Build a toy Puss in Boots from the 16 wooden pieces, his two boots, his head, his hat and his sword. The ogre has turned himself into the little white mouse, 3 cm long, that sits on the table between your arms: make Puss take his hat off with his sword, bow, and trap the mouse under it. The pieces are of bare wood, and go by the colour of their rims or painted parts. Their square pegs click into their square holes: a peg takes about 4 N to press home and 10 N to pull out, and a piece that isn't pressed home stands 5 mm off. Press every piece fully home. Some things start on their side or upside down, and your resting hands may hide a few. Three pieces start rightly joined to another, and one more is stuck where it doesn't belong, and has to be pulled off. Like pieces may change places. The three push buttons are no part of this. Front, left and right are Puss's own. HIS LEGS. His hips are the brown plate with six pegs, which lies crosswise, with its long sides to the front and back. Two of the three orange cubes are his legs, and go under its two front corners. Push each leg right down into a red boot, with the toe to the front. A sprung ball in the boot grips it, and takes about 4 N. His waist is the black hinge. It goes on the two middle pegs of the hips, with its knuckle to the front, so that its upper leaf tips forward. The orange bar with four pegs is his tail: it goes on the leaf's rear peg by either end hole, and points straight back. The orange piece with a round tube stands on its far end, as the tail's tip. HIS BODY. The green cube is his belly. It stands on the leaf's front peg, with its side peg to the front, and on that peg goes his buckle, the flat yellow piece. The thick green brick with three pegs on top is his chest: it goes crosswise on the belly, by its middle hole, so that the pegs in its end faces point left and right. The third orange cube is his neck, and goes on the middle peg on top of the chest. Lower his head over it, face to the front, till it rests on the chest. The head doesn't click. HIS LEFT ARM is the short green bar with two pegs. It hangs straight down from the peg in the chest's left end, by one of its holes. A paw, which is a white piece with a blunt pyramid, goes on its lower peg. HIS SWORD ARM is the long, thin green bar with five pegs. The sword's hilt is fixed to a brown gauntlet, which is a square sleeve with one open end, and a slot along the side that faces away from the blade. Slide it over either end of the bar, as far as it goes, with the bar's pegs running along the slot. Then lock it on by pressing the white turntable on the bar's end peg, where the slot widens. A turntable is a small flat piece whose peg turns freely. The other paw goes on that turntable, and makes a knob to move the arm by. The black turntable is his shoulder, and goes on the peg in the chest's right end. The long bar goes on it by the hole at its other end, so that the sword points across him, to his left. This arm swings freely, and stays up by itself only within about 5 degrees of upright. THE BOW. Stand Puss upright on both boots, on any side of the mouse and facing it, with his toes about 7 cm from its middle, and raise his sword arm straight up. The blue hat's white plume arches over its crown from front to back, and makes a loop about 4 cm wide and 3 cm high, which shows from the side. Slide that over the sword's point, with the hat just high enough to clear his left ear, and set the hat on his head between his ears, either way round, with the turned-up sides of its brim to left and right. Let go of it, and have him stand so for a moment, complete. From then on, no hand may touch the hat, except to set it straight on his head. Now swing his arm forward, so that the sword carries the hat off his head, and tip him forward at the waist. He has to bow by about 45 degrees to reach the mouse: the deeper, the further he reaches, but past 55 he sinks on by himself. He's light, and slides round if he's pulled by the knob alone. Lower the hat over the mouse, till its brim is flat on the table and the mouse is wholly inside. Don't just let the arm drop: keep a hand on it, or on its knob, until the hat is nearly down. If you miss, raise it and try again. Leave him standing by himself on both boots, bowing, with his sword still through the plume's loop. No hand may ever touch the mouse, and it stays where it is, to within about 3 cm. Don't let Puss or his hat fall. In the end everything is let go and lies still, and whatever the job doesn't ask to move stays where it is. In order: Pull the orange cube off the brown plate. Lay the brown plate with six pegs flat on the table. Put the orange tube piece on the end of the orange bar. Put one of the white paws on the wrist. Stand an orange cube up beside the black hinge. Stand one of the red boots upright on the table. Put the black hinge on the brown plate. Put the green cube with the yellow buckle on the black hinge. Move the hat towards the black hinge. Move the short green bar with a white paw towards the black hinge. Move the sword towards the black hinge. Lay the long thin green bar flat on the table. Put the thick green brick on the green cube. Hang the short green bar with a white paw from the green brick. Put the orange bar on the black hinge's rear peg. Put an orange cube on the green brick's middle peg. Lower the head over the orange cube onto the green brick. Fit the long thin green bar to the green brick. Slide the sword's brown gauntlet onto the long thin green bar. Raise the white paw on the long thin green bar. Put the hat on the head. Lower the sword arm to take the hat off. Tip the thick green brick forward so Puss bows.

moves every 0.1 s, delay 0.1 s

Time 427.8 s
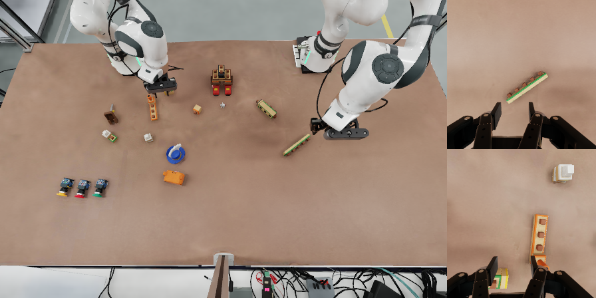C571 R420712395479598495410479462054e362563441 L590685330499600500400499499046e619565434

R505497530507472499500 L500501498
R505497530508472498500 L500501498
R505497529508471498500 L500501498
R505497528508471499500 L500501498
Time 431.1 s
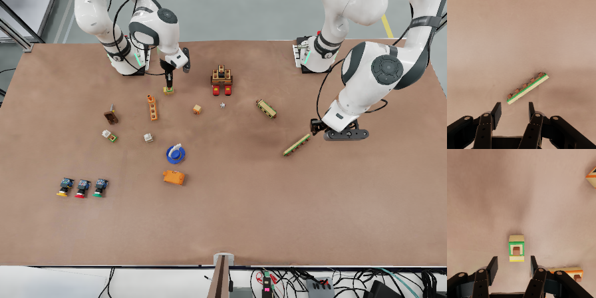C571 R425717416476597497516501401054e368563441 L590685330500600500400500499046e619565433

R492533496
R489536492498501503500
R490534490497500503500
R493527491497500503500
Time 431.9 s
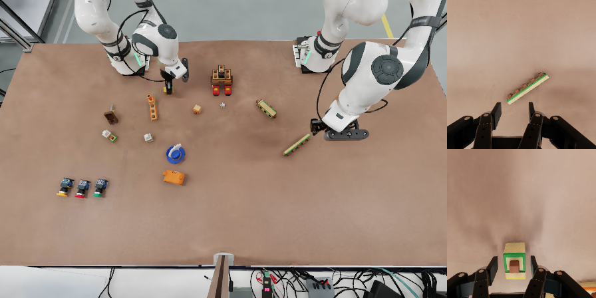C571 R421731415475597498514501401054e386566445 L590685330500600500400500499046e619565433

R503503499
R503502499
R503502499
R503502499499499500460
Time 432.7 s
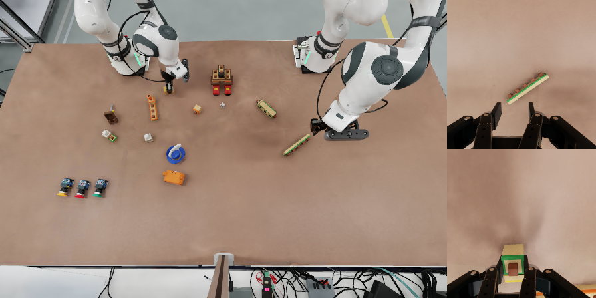C571 R421732415475597498514501401032e388566446 L590685330500600500400500499046e619565433

R502500498499499501469
R502500498499499501469
R502500498
R502500498
R502500498
R502500498
R502494498
R502488498
R501464498
R500441498
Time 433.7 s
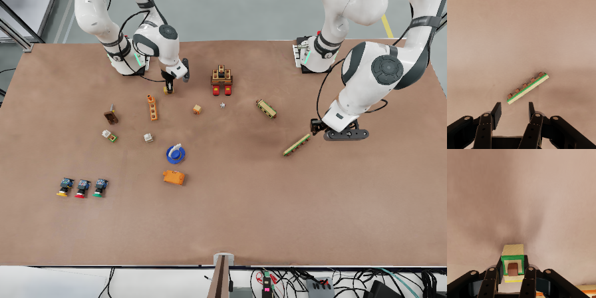C571 R421731415473596496517500401032e384565445 L590685330500600500400500499046e619565433

R501444501
R503455504502503495490
R500472504502503495490
R494485501500503497490
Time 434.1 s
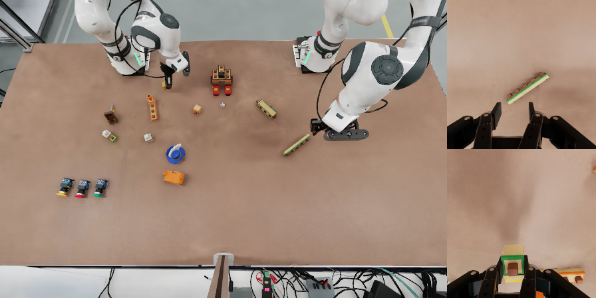C571 R424718415474597497517501401032e371563442 L590685330500600500400500499046e619565433

R491493499
R491495498
R494495499
R497494500
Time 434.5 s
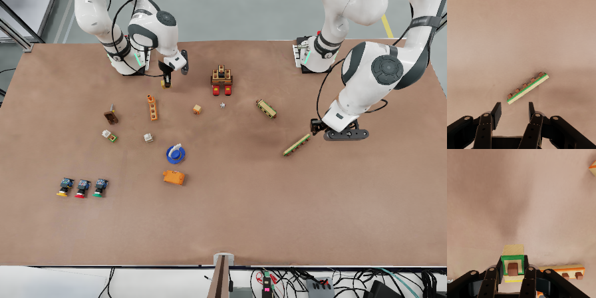C571 R422718415474596496515500401032e366563440 L590685330500600500400500499046e619565433

R499494500
R500496501
R500498501
hold
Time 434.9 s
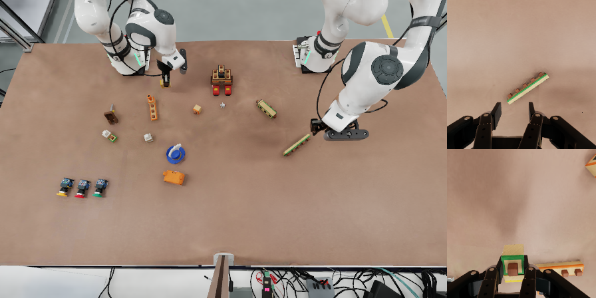C571 R422716415475597497514500401032e363563440 L590685330500600500400500499046e619565433

hold
R500502499
R500502498
R501502498
R501502498
R501502498
R501502498
R501502498
R509490499500491500490
R517478500501483499490
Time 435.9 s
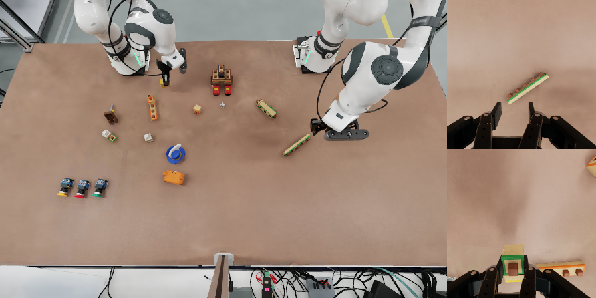C571 R421716415475597496515500401032e361563439 L590685330500600500400500499046e619565433

R530468502502476498490
R541460506503473496490
R546460508503473495490
R547462509503474496490
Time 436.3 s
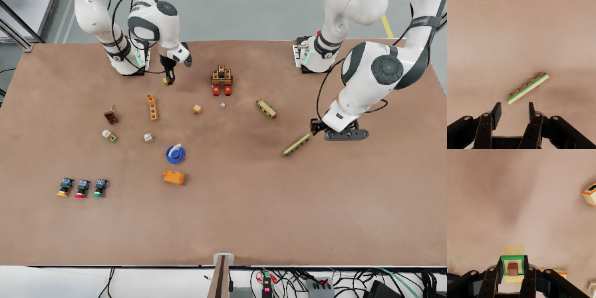C571 R431709415478597491538500408032e360563439 L590685330500600500400500499046e619565433

R537470509503479497490
R537473509503480498490
R539474510503479499490
R535477511503481499490
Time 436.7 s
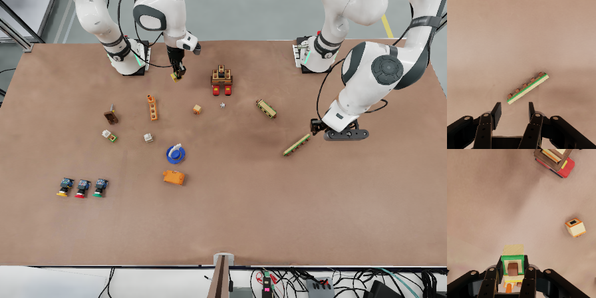C571 R442701415484598487557499418032e359563438 L590685330500600500400500499046e619565433

R539477511503481499490
R541479511502480500490
R538482510502482501490
R541483509501481501490
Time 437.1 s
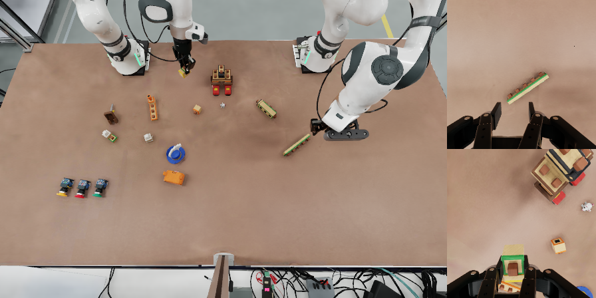C571 R453695417489598485571498430032e361563439 L590685330500600500400500499046e619565433

R544484509500479502490
R539487508500481502490
R542487508500480502490
R545487508499479503490
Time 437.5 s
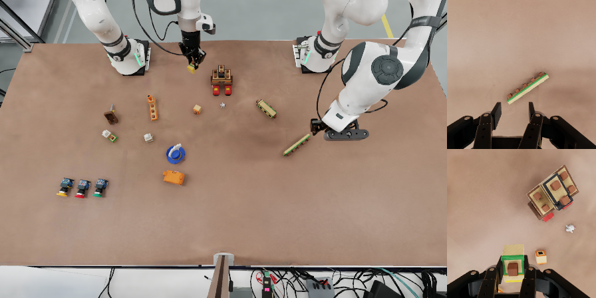C571 R464690419493598483583496445032e366563441 L590685330500600500400500499046e619565433

R539489507500482502490e532500520
R543489507499481502490
R543491507499480502490
R538493505499482502490
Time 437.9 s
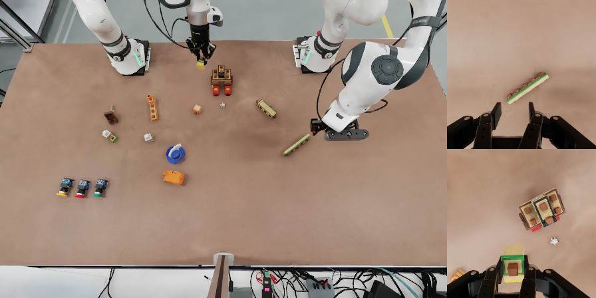C571 R474686420496598480593496462032e373563445 L590685330500600500400500499046e619565433

R537495504499483502490
R534497505499484502490
R532498506500485501490
R529498507500487501490
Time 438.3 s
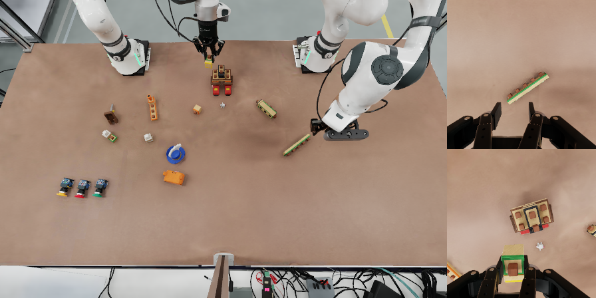C571 R482685420497597476597497477032e378563448 L590685330500600500400500499046e619565433

R524499508501490500490
R521501508501490500490
R520503508501489500490
R519504508501489500490
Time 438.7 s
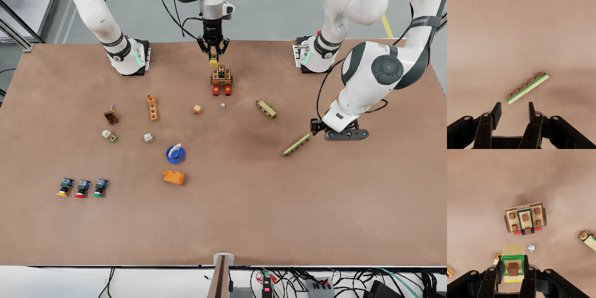C571 R486684420499597475599498486032e382564450 L590685330500600500400500499046e619565433

R519505509501488500490
R519505509501488500490
R518504508501490500490
R515503508501493500490
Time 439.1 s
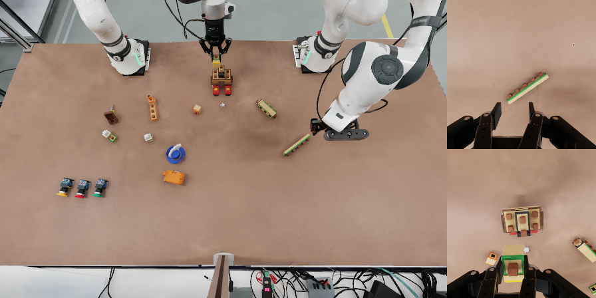C571 R489685421501597474600498496032e383564451 L590685330500600500400500499046e619565433

R513502507501495500490
R511501507501497500490
R510501507502497500490
R510501507502497500490
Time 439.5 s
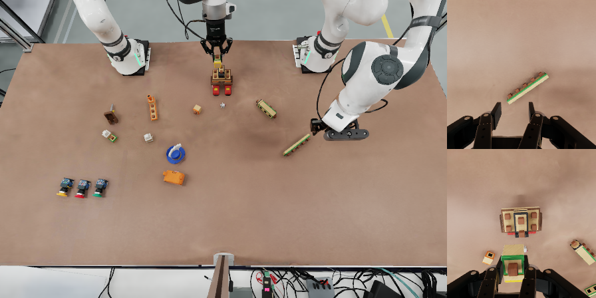C571 R490686421501596473600498498032e384565452 L590685330500600500400500499046e619565433

R510501507502498500490
R509501506
R506501504
R503501502
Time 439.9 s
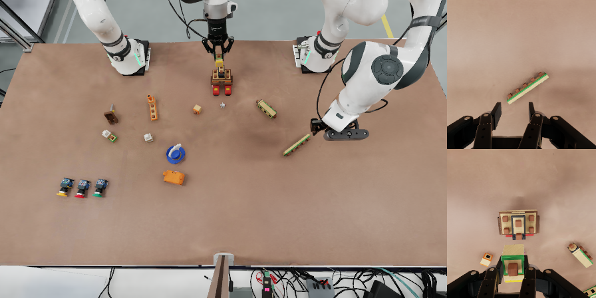C571 R492686422501597475600498500032e386565452 L590685330500600500400500499046e619565433

hold
hold
hold
hold
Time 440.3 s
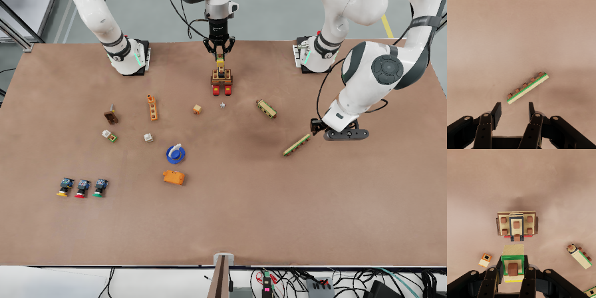C571 R492686423501597475600498500032e387565453 L590685330500600500400500499046e619565433

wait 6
R500508497
R501515495501501501490
R501521493
R501525491500501502490
R502523491
R501521493
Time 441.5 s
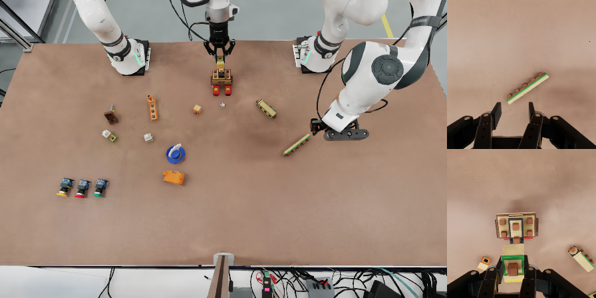C571 R493690422501597477600499499032e389566454 L590685330500600500400500499046e619565433

R502518494
R502516496
R501515496
R501514496
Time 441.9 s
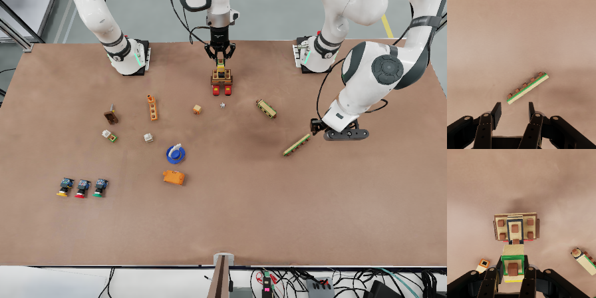C571 R493693421500597476600499498032e392567455 L590685330500600500400500499046e619565433

R500514496
R500513496
R499512497
R499510497
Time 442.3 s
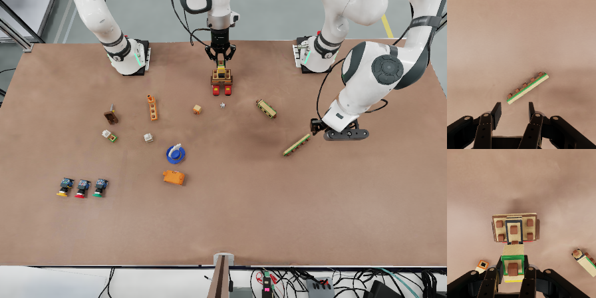C571 R493695421500597476600499498032e393568456 L590685330500600500400500499046e619565433

R499509498
R499508498
R499507498
R499507498
R499507498
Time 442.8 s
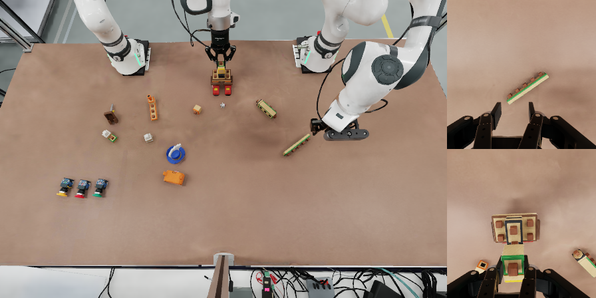C571 R493696421500597476600500498032e394568456 L590685330500600500400500499046e619565433

R499505499
R499503500
hold
hold
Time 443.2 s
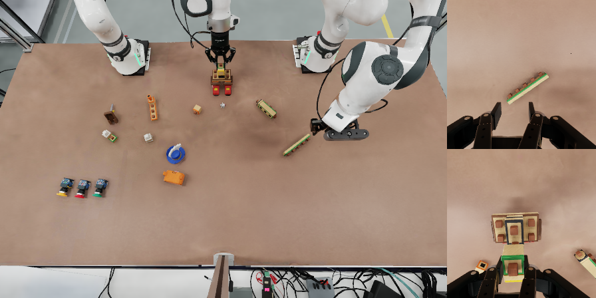C571 R493698420499597475600500498032e395568457 L590685330500600500400500499046e619565433

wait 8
R500501500
R500503500499501500490
R500504500
R500504500
R500504500
R500504500
R500504499
R500504499
R500504499
R501503499
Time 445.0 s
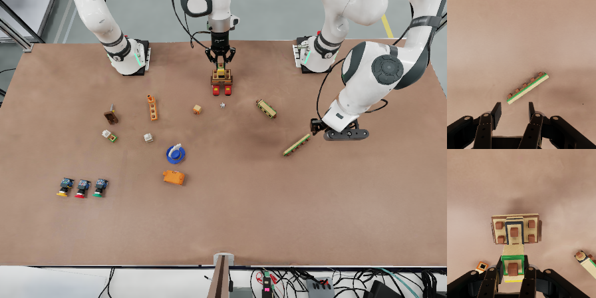C571 R493698421499597475600500498032e396569457 L590685330500600500400500499046e619565433

R501502499
hold
hold
hold
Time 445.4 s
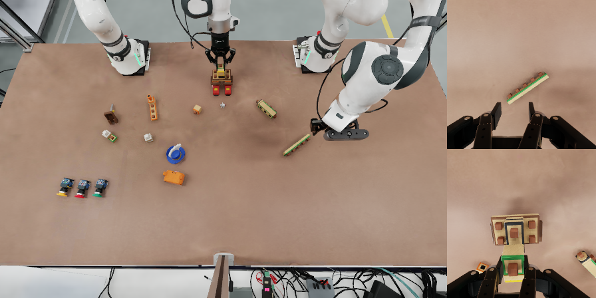C571 R493699420499597475600500497032e396569457 L590685330500600500400500499046e619565433

R501498500
R501498499
R501498499
R501498499
R501498499
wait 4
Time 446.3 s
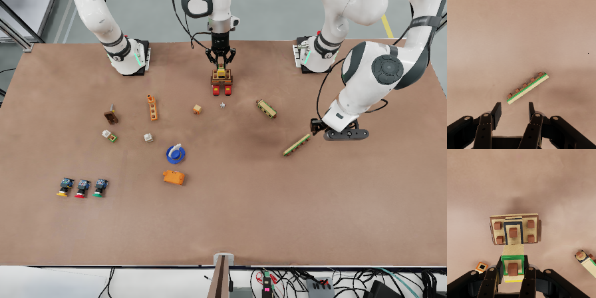C571 R493699420499597475600500498032e396569457 L590685330500600500400500499046e619565433

R499501500
hold
R499502500
R499503500
R499504500
R499505500
R499506500
R499506500
R500506501
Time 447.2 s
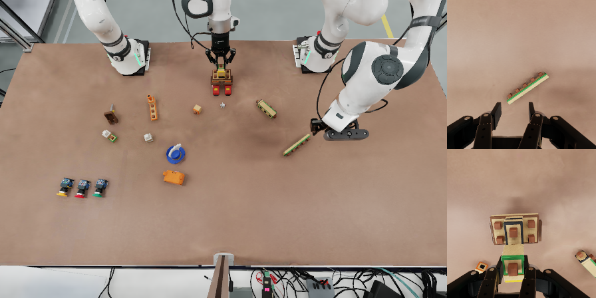C571 R493699420499597474600500498032e396569457 L590685330500600500400500499046e619565433

R500505501
R500504501
R500504501
R500504501
R500504501
R500504500
R500504500
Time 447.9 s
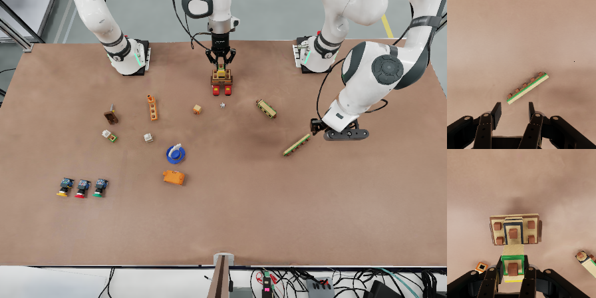C571 R493700420499597474600500498032e397569458 L590685330500600500400500499046e619565433

R500502500
hold
hold
hold
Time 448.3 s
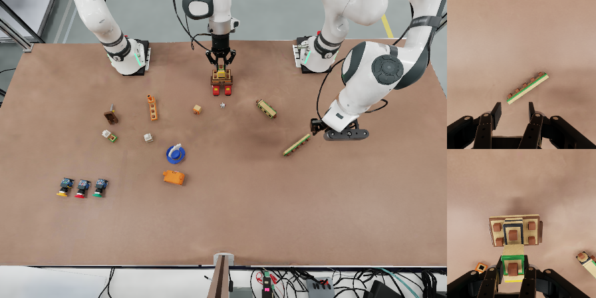C571 R493701420499597474600500498032e398570458 L590685330500600500400500499046e619565433

R500501501
R500503501
R498505501
R497507501
R496510500
R495511500
R495511500
R495509500
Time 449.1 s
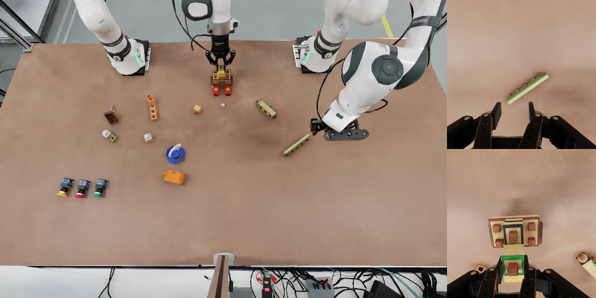C571 R493702420500597474600499498032e398570458 L590685330500600500400500499046e619565433

R495508500
R495507500
R495507500
R495507500
R497503500
R499499500
R500495500
R500491500
R500491500
R500491500
R500492500
R500493500
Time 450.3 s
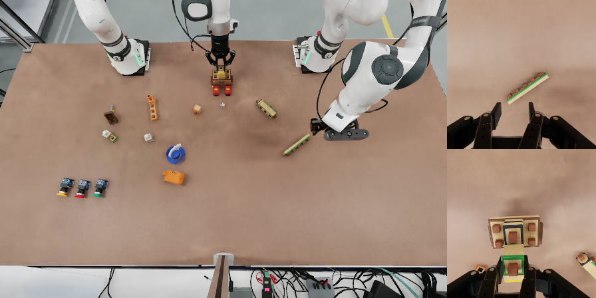C571 R493702420500597474600499498032e398570458 L590685330500600500400500499046e619565433

R501493500
R501493500
R502493500
R502493500
R502493500
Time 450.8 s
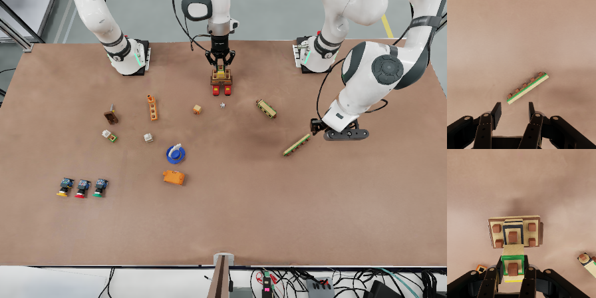C571 R492702420499597474600500498032e398570458 L590685330500600500400500499046e619565433

R502493500
R503494500
R502496501
R500497501
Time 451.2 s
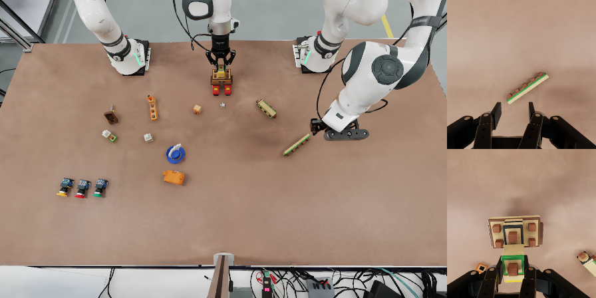C571 R493701420499597474600500497032e398570458 L590685330500600500400500499046e619565433

R499499501
R498499501
R498499501
R498499501
R498499501
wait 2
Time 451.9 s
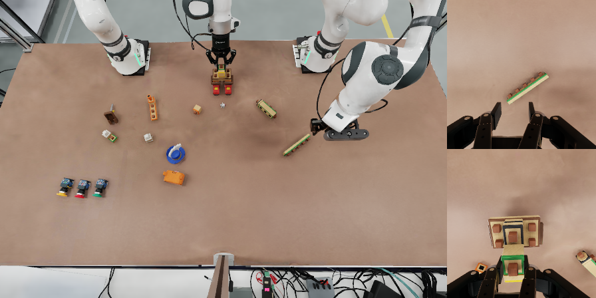C571 R493700420499597474600500497032e397569458 L590685330500600500400500499046e619565433

R498501501
R498501501
R498502501
R499501501
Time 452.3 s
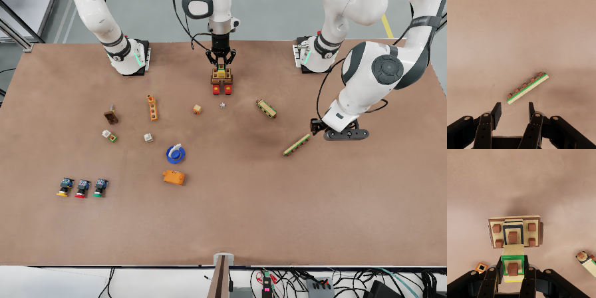C571 R493700420499597474600500498032e397569458 L590685330499600500400499499046e619565433

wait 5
R501503499
R501506498
R501506498
R502506498
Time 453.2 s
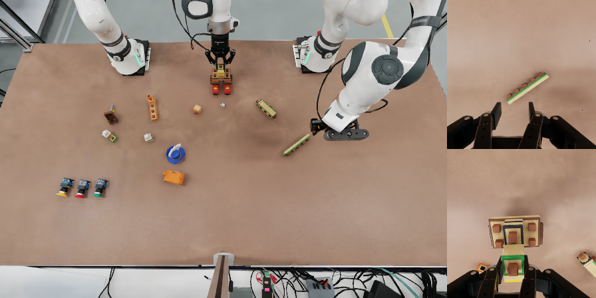C571 R492701421499597475600501498032e397569458 L590685330499600500400499499046e619565433

R503505499500500500514
R503504499500500500514
R504504499500500500514
R504504498500500500508
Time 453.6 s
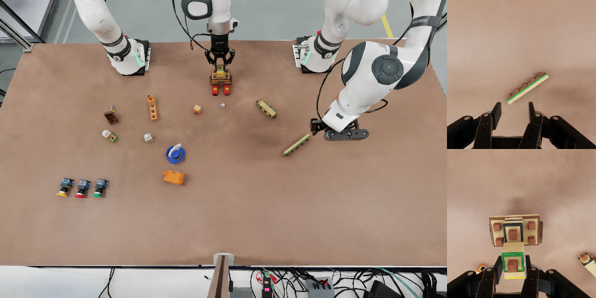C571 R492701421499597475600501498046e397569457 L590685330499600500400499499046e619565433

R503504498
R503504498
R503504498
R503504499
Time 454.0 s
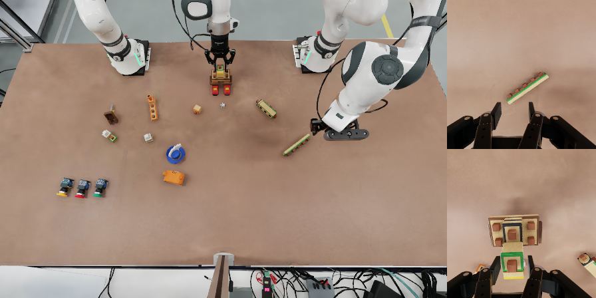C571 R492701421499597476600501498046e397569457 L590685330499600500400499499046e619565433

R502504498
R502503498
R502503498
R502496500
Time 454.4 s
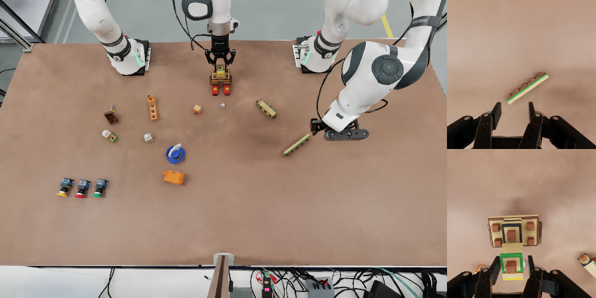C571 R493702420499597475600501498046e398570458 L590685330499600500400499499046e619565433

R501489502
R500470508
R498454513
R488451501501505499485
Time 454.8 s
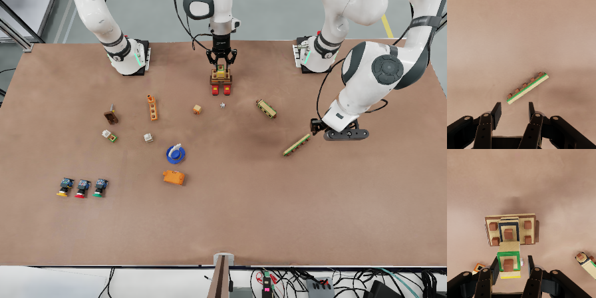C571 R495699421498597475600501498046e397569457 L590685330499600500400499499046e619565433

R479453487503509497485
R471463476503511496486
R463476465503511497500
R459488462503511497500
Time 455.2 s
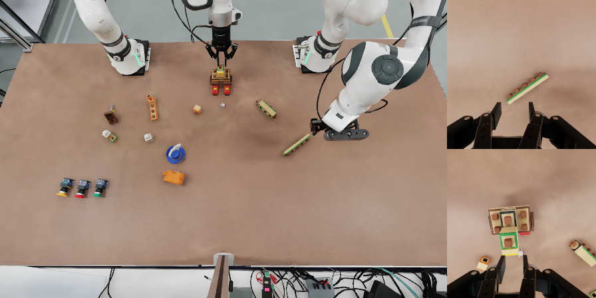C571 R493688415500597478599497490031e391567453 L590685330499600500400499499046e619565433

R458495462504511498500
R467498476503507498500
R470499477503506498500
R471500476503505497500
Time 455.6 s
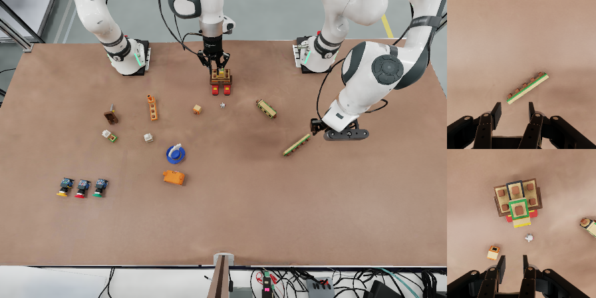C571 R485688403499598480598497479031e386565449 L590685330499600500400499499046e619565433

R468501470503506497500
R473500478503504497500
R472500478504504497500
R472501478504505497500
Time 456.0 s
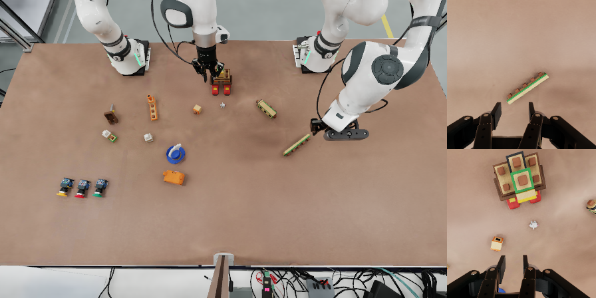C571 R479689393499598481596496473031e384565447 L590685330499600500400499499046e619565433

R470503473505506496500
R476502482505504497500
R475503481505505497500
R475504480505505497500
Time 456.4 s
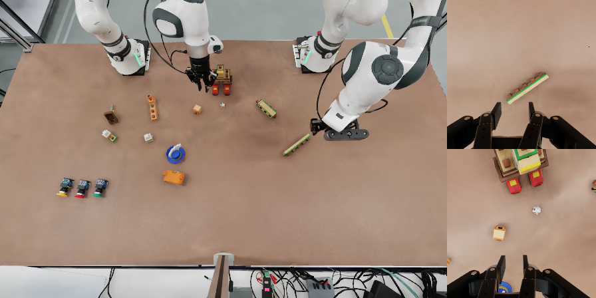C571 R473690383499598483595495468031e383565445 L590685330499600500400499499046e619565433

R474506474505506496500
R478506481504505497500
R477508478504505498500
R477510475504506498500
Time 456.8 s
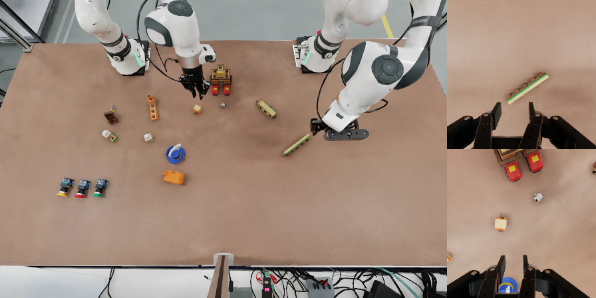C571 R467690374501599486592494462031e383565443 L590685330499600500400499499046e619565433

R476513469504506498500
R480511475502505500500
R480511471501505500500
R481510470501506500500
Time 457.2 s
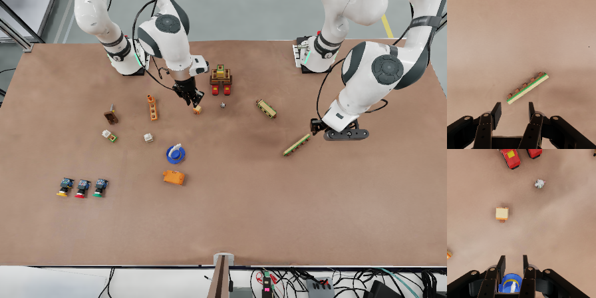C571 R461693366503599490590493456031e385566442 L590685330499600500400499499046e619565433

R479511464502507500500e517507491
R483508471501505501500e513506492
R482509469502505501500
R483510470503506500500
